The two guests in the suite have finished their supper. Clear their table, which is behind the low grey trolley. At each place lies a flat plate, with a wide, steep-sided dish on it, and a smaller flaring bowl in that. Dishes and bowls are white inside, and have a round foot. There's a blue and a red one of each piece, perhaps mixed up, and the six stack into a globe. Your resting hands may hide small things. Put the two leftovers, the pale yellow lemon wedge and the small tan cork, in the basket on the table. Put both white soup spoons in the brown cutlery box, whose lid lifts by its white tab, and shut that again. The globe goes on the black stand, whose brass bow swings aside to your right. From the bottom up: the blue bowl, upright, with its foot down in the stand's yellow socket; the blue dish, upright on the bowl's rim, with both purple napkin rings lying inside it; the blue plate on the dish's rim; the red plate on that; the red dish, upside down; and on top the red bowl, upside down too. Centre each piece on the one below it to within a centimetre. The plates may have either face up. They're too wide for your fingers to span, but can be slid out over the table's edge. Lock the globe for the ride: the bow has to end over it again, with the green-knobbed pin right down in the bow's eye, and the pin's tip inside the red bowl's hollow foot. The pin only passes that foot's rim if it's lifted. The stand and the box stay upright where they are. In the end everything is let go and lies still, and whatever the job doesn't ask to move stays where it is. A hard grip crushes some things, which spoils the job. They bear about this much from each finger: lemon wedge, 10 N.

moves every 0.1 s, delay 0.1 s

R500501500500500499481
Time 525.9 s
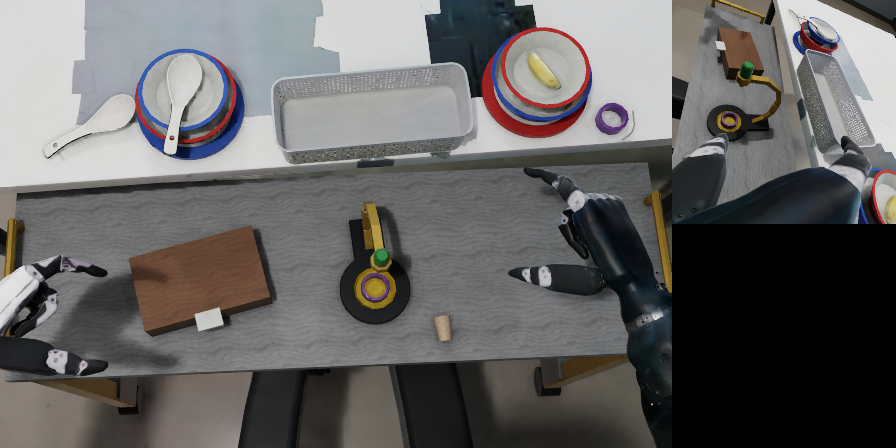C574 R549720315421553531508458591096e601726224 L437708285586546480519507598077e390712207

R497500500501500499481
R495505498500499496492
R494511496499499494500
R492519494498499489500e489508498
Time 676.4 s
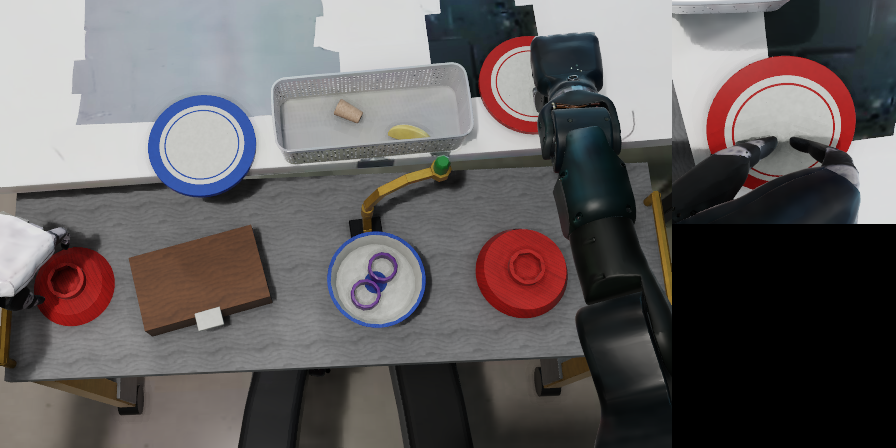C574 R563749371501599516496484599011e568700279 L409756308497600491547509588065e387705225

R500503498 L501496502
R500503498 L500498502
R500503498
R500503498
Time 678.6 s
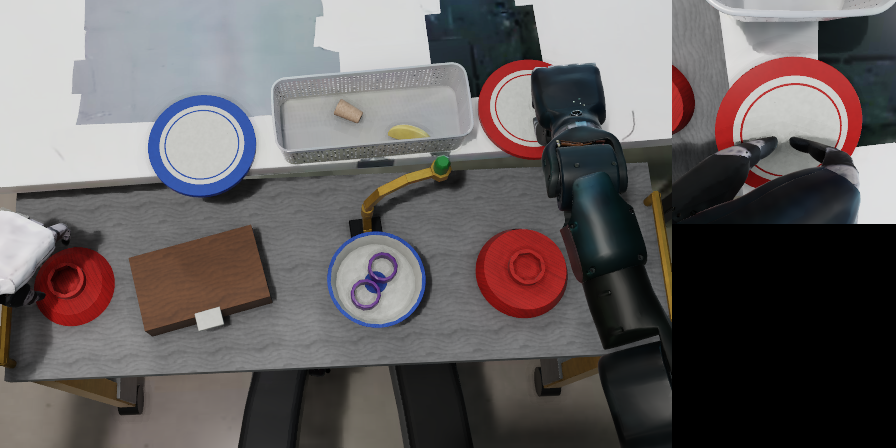C574 R564749360501599516495484599011e576712268 L409755309497600492547508588066e387705225

R503507489
R502507489
R504506489
R505505490
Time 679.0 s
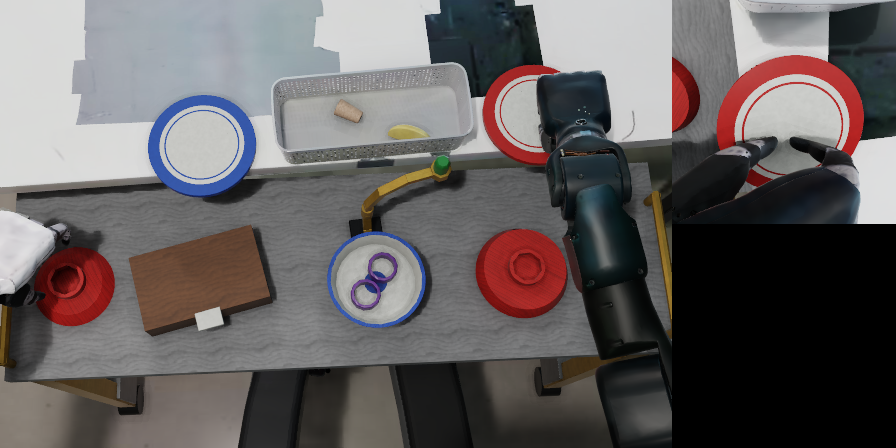C574 R564749357500599517494484598011e576715266 L409755309497600492547508588066e387705225

R506505492
R505505494e497506495
R505505495e497505496
R503506496
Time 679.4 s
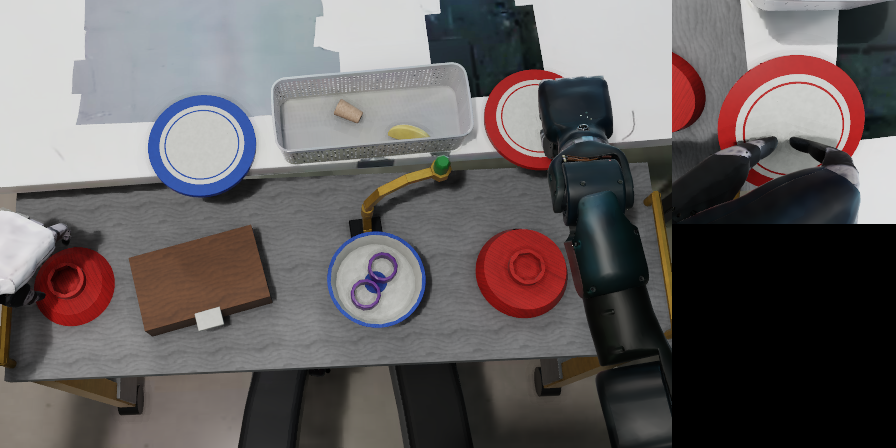C574 R565749356500599516495484599011e576716265 L409755309497600492547508588066e387705225

R503505497
R500500500500500500500
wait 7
R500499500
R500498500
R500491500
R500485500
R498478497504497503500
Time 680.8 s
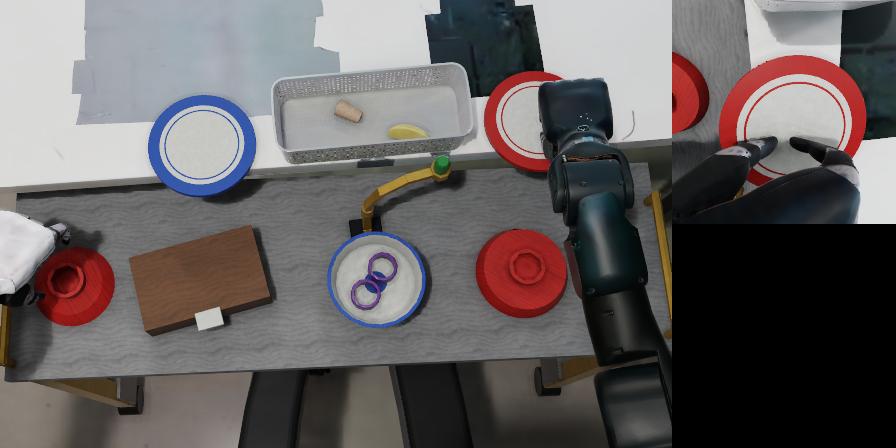C574 R564749355500599513495487599011e576717264 L409755309497600492547508588066e387705225

R495474495508495506500
R491475486512490511500e511517476
R487479477514487515500e513522466
R482481468513486521500
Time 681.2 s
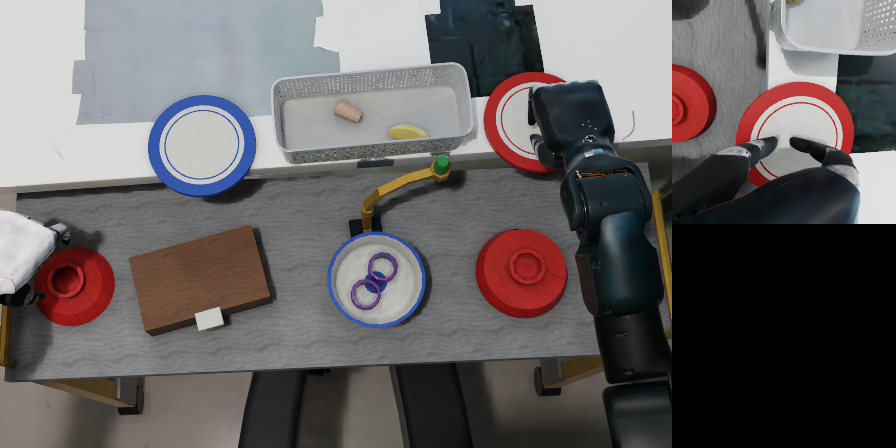C574 R557740349481595524484473595010e579721257 L409755309497600492547508588066e387705225

R479482464511486523500
R479481465508489526500
R476482466505490528500
R474483471502492530508e500512475
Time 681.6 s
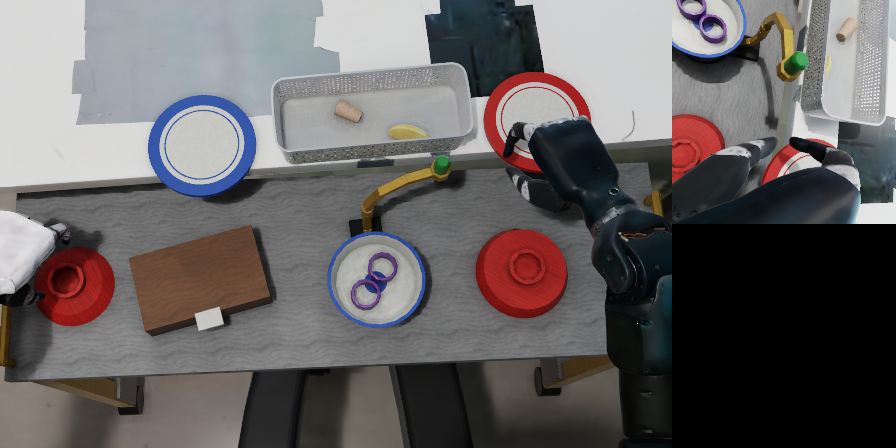C574 R548733335443579524480458589010e581728245 L409755309497600492547508588066e387705225

R471485473500494531508e496512477
R473488477497497530506
R473490479495498531505
R471491482493500532507
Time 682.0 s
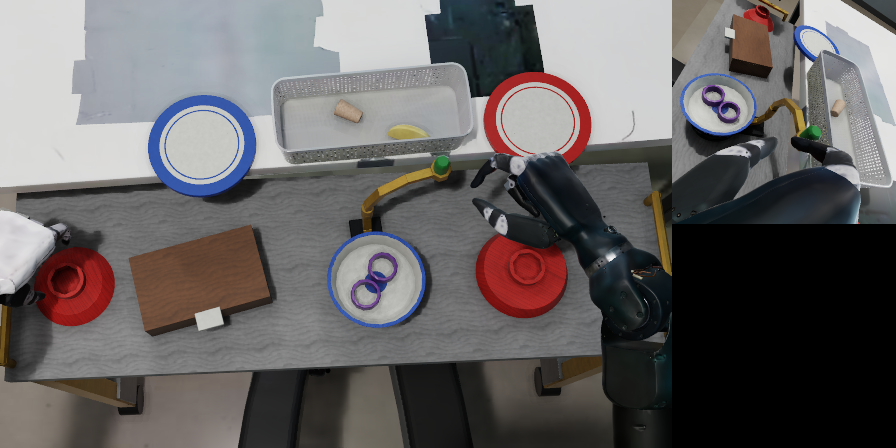C574 R536729324413547515492457590013e577733236 L409755309497600492547508588066e387705225

R470493484491501531506
R469495487488502531507e466511482
R469495489487502531506e463509482
R469498491486503530507
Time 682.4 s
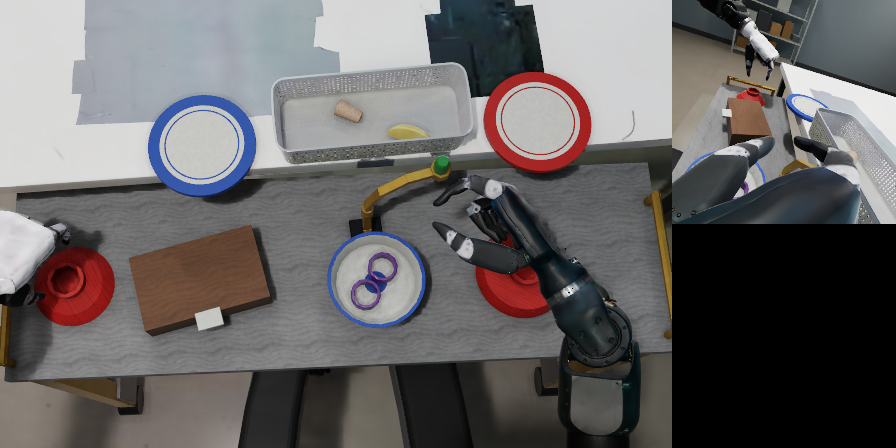C574 R524727318401509511508472596018e564738229 L409755309497600492547508588066e387705225

R469499493485504530506
R469500495484504530507
R469501496483504529506
R468504499481505528507e462498484
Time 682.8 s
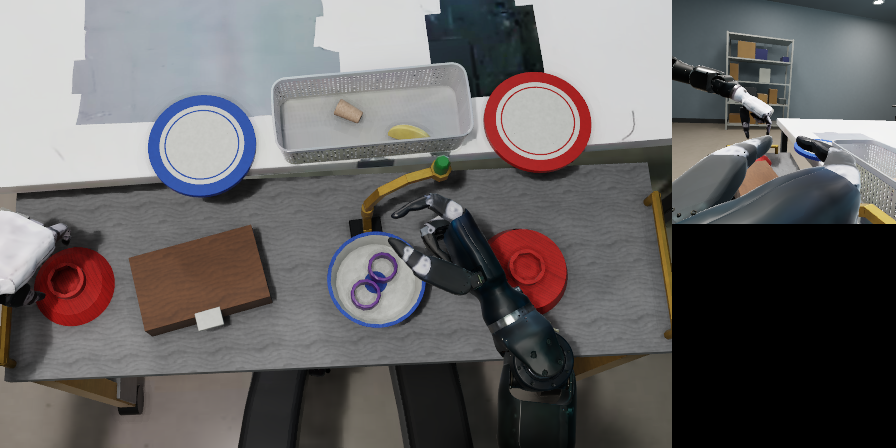C574 R511728315407469519518505598023e547739221 L409755309497600492547508588066e387705225

R468505500480505527506e466496485
R480504499488502515505e484498492 Le500500499
R493500500496501505500e500500497 Le500500499
R489503504490503509500
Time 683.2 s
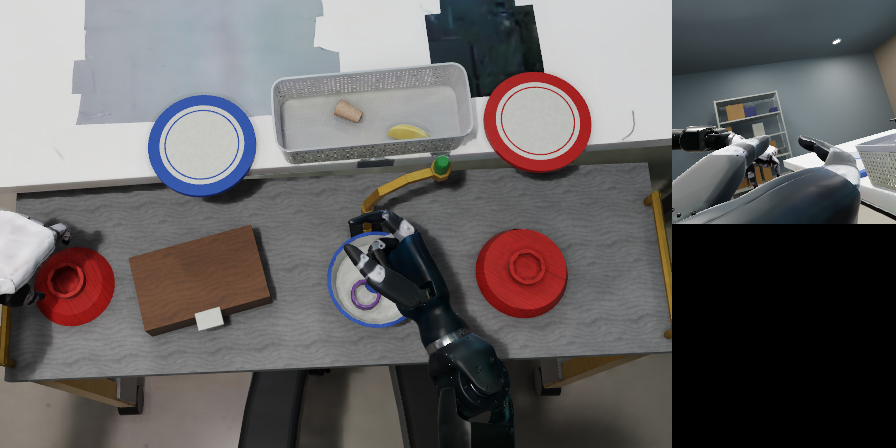C574 R502730314416454528518526595026e538738217 L409755309497600492547508588066e387705225

R493503505491503508500e495499498 Le500500499
R494498502497501504500e504501500 Le500500499
R501498502e513503502 Le500500499
R494504505491503508500
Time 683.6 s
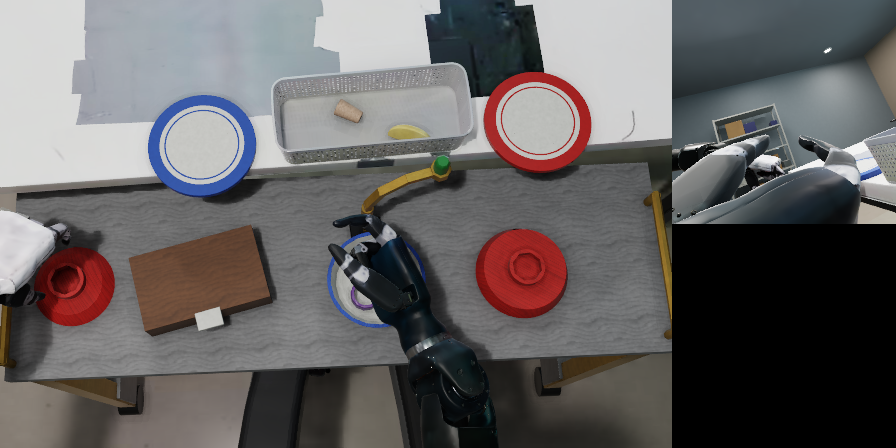C574 R500731314420450534517535592026e537738216 L409755309497600492547508588066e387705225

R492502504492503508500e495499499 Le500500499
R492499501496501504500e503501501 Le500500499
R500497502e512503503 Le500500499
R507499504e514503504 Le500500499
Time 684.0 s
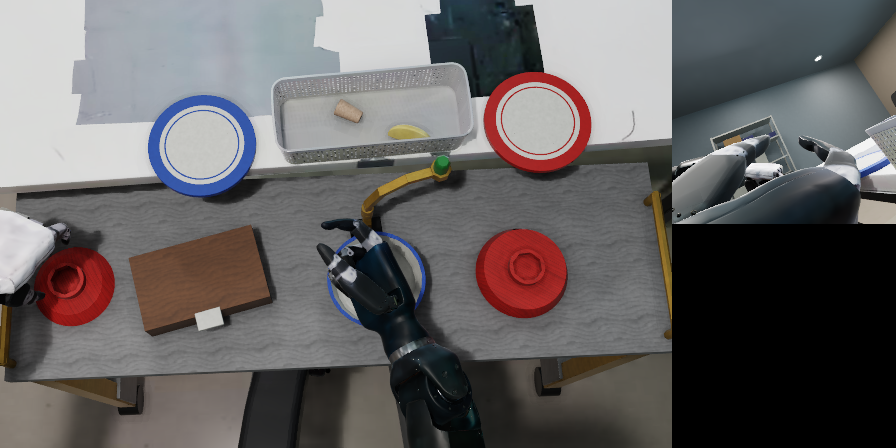C574 R496732314424447538515542589026e537738216 L409755309497600493547508588066e387705225

R493503506491502508500
R492503506491502508500e495499502 Le499499499
R491499502496501504500e504500503 Le499499499
R498498501e512502504 Le500500499
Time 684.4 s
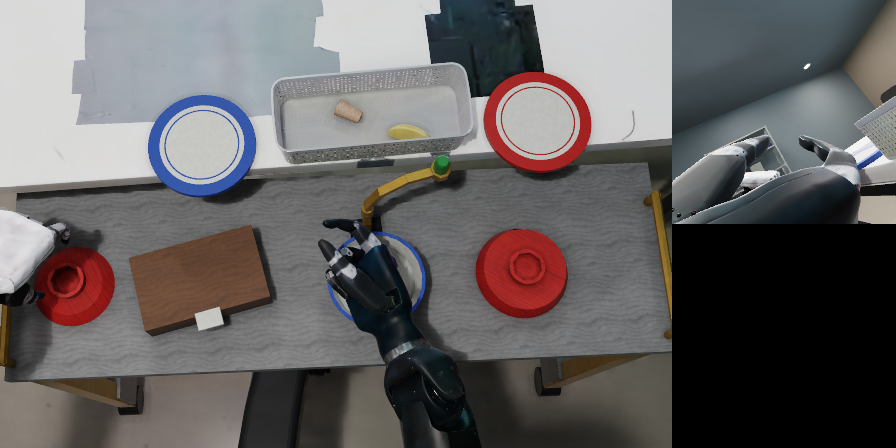C574 R493733314429445543513551585026e538738216 L409755309497600493547508588066e387705225

R492505505491502508500
R491505505491502508500e495499503 Le500500499
R490500502496500504500e503500504 Le500500499
R498497502e512502506 Le500500499
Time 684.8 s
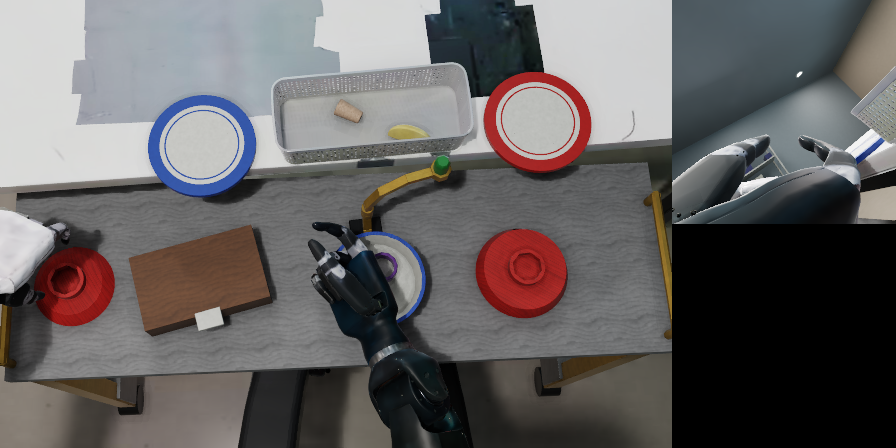C574 R491734315434444549510558581026e537738216 L409755309497600493547508588066e387705225

R491505507489503506500
R491506506489502506500e496498506 Le500500499
R489499502496499504500e504500507 Le500500499
R497496502e512502508 Le499499499
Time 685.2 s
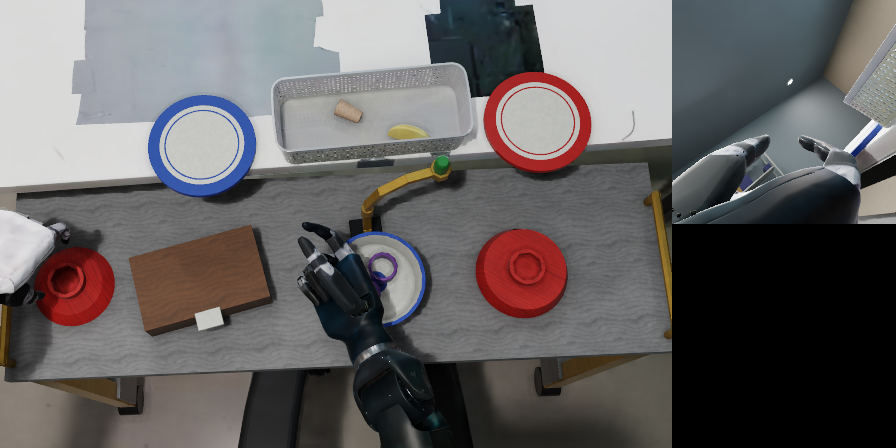C574 R487735316438444555507566575026e537738217 L409755309497600493547508588066e387705225

R492506508489503506500
R490507506489502506500e496498507 Le500500499
R489499502496500504500e504500508 Le500500499
R497496502e512502509 Le500500499
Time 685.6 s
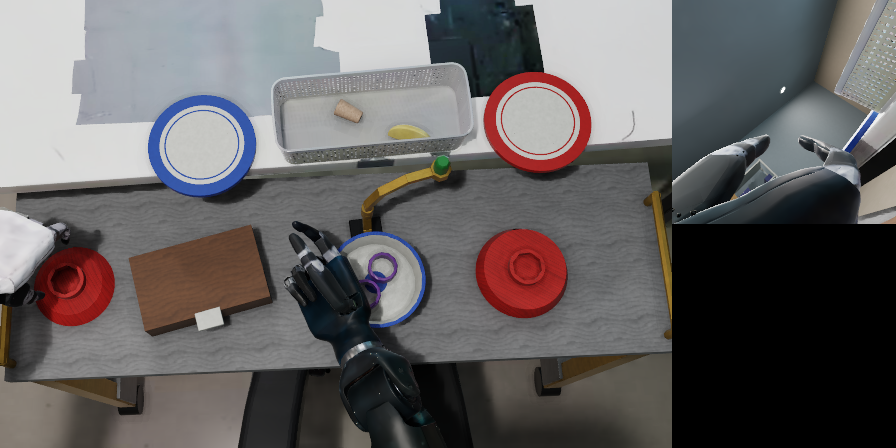C574 R484737317443446562504573568026e536738219 L409755309497600493547508588066e387705225

R490508509488501505500
R490509508488501504500e497497511 Le500500499
R490499503496499502500e503499511 Le500500499
R484504508489500506500
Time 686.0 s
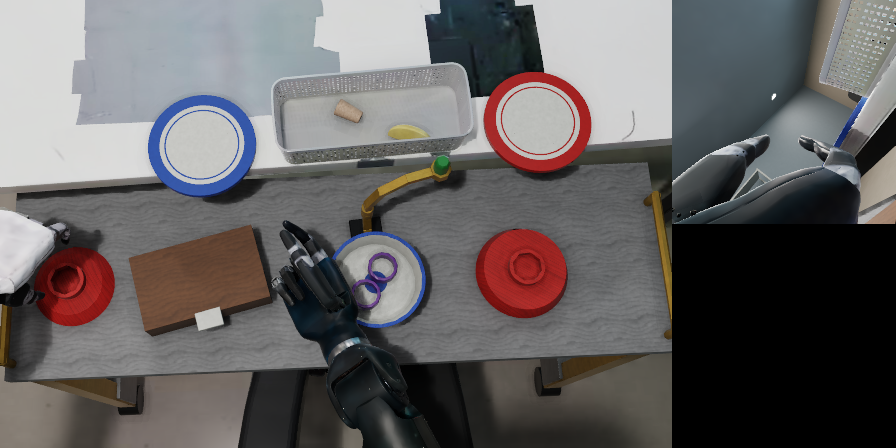C574 R481740318446450568501580560026e536737223 L409755309497600493547508588066e387705225

R489507509488501505500e495496514 Le500500499
R479509511484500505500
R485503509489500503500e496494519 Le500500499
R478506513484500504500
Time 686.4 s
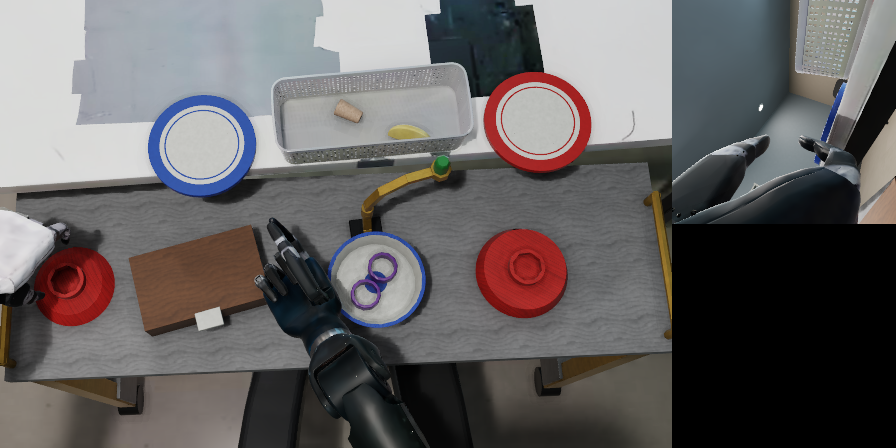C574 R477745322451462579497591541026e532735228 L409755309497600493547508588066e387705225

R477511515481500503500
R475511517480499502500
R476503514486498501500e494485534
R481499512490498500500e501487532
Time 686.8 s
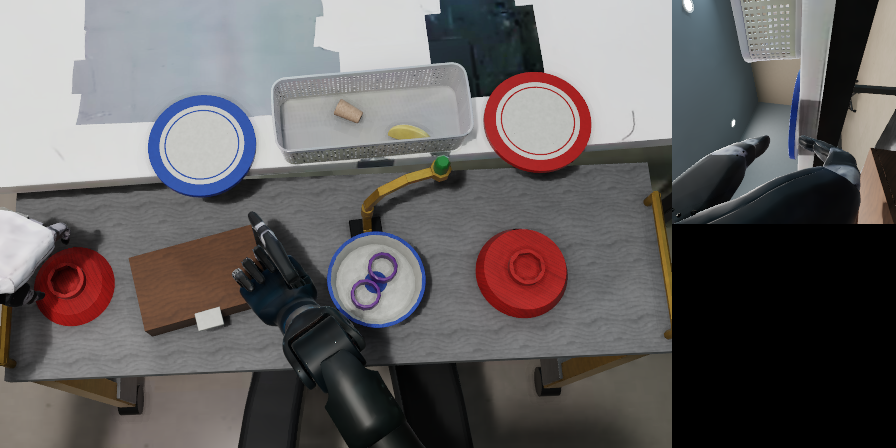C574 R468751326453484587492599514026e527730237 L409755309497600493547508588066e387705225

R492497510496498497500
R500498508498500497500
R501498504
R500499502e506499507
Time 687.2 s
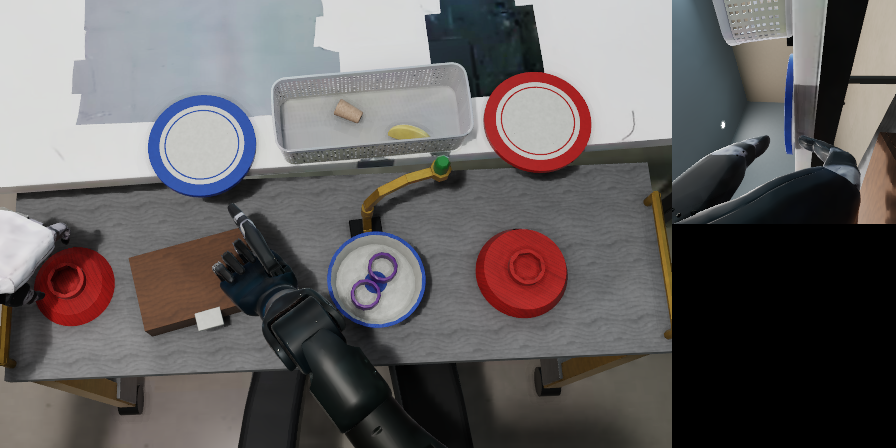C574 R466751328452487587495599511026e526728242 L409755309497600493547508588066e387705225

Re507500506
R502499502
R503500502
hold
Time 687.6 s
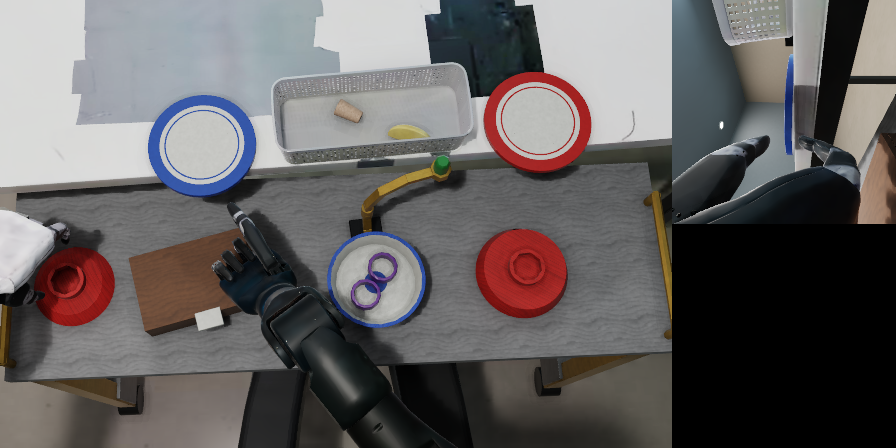C574 R466751328452488587495599511026e527727243 L409755309497600493547508588066e387705225

hold
hold
hold
hold
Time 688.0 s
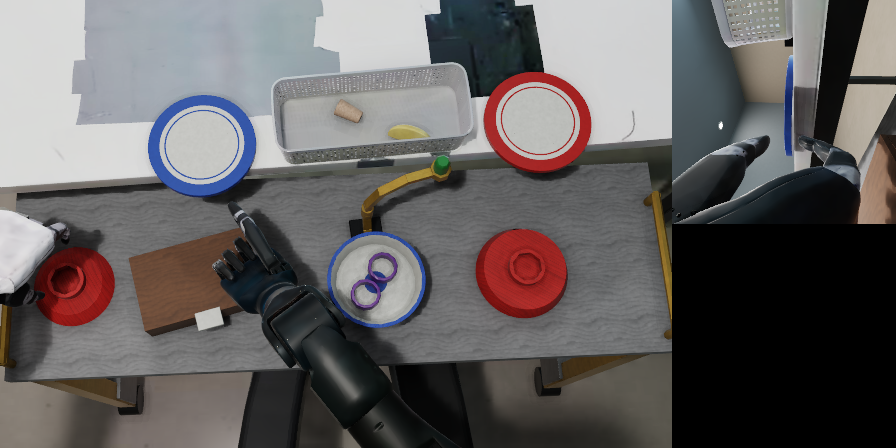C574 R466751328452488587495599511026e527727243 L409755309497600493547508588066e387705225

R500500500
R501501501
R499501507
R496500512e503492517
R493497516e501487522
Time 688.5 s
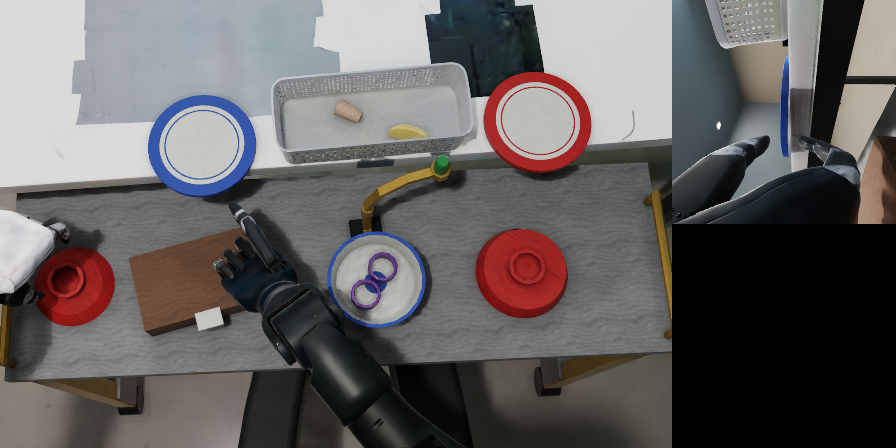C574 R466753330452490587494599508026e527726246 L409755309497600493547508588066e387705225

R492495520
R493495518
R492494514
R494494509
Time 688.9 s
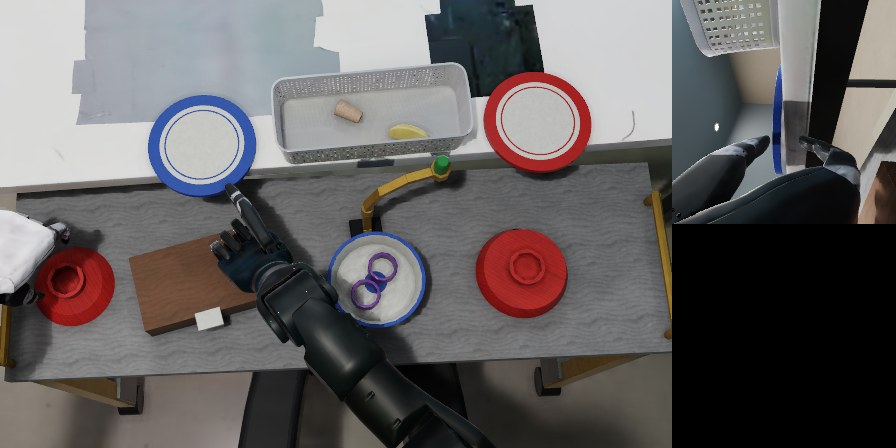C574 R465753336453490587497599510026e526722252 L409755309497600493547508588066e387705225

R494495505
R496497501501499501471
R497498500500499501471e503499503
R498499500500499501493e503499503
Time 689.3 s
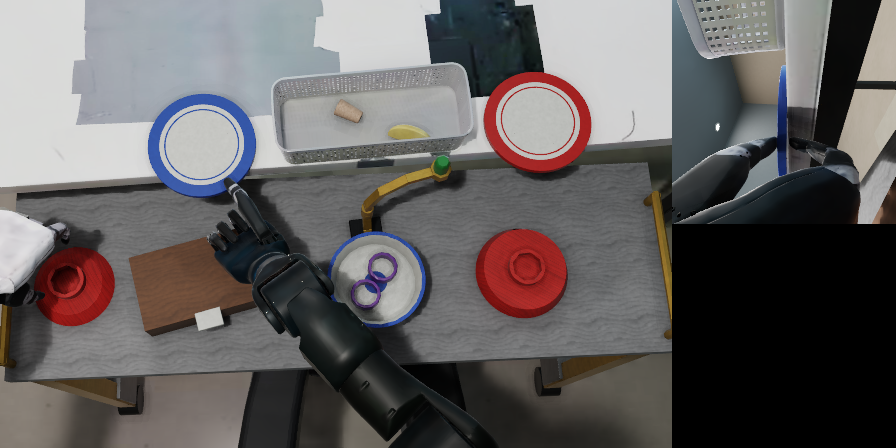C574 R463751337452489587495599510007e525720254 L409755309497600493547508588066e387705225

hold
hold
hold
hold
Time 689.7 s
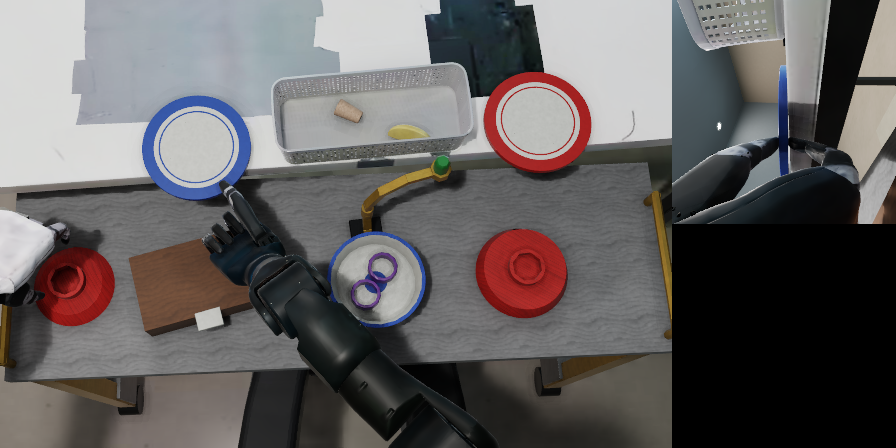C574 R462752337452489587495599510007e525720254 L409755309497600493547508588066e387705225

hold
hold
hold
R500499499
R500498498
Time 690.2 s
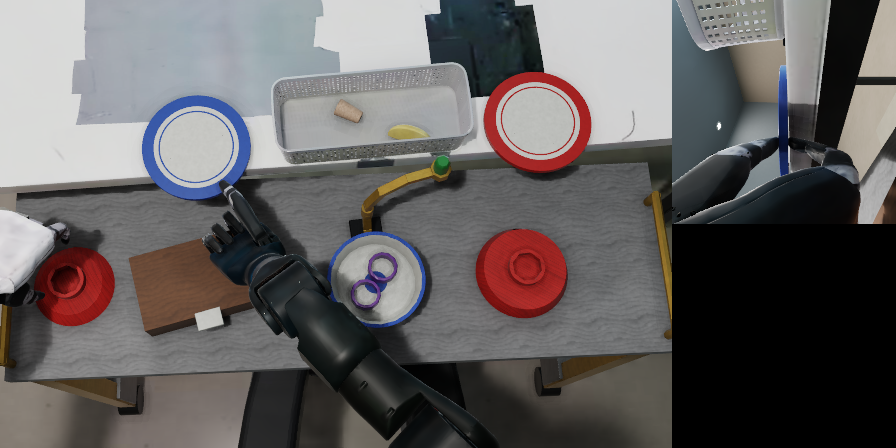C574 R462752337451489587495599510007e526720254 L409755309497600493547508588066e387705225

R501493495
R501488492
R504486482500499500498
R506487473
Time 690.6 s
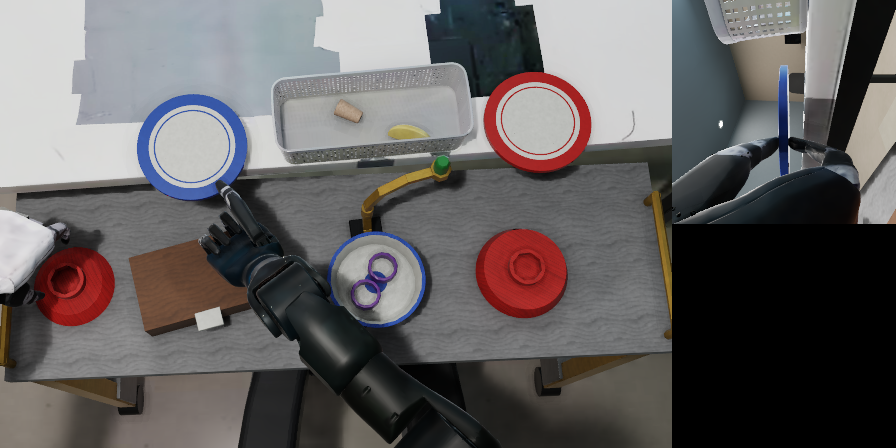C574 R462746334450488586495599511007e528723252 L409755309497600493547508588066e387705225

R512488462500497501498
R517490455499496502498e530526472
R524492452500495503498e538526470
R530494453501494503498
